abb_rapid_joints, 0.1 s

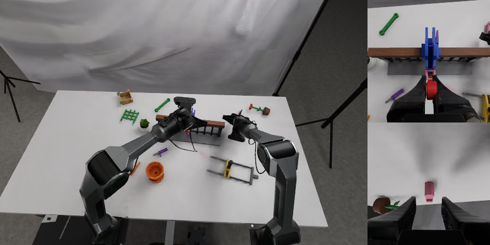R joints -1 128 -80 -71 22 -87, 537 -236 49, 68 -18 -71, 28 96 1, 38. L joints -42 109 -94 23 56 -48, 388 27 215, 54 -5 -84, -7 -100 2, 9. Camera -98 10 910, 57 4 -82, 6 -100 0
T_ROB_R: MoveAbsJ [-1.4,127.9,-79.9,-70.8,22.3,-86.5], vmax, fine, tool0;
T_ROB_R: g_MoveTo 38.2;
T_ROB_L: MoveAbsJ [-42.1,109.3,-94.0,22.9,56.3,-48.4], vmax, fine, tool0;
T_ROB_L: g_MoveTo 9.1;

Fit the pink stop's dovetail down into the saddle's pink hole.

T_ROB_R: MoveAbsJ [-1.9,131.0,-81.9,-74.7,21.7,-83.1], vmax, fine, tool0;
T_ROB_R: g_MoveTo 38.3;
T_ROB_L: MoveAbsJ [-41.6,110.1,-94.3,24.7,53.6,-48.5], vmax, fine, tool0;
T_ROB_L: g_MoveTo 0.0;
